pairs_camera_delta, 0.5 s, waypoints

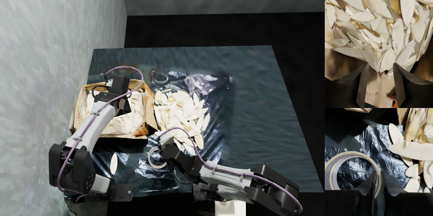R 9 192 882, -49 -29 82, 78 -57 27, 10. L -195 17 879, -22 0 98, 94 -28 21, 41. Camera 918, -1 -45 -89

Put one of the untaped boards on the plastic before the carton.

R: grip=-10 | L: position x=+20 y=-82 z=+70 rotation rx=+2.5 ry=-6.1 rz=-5.6 grip=+1
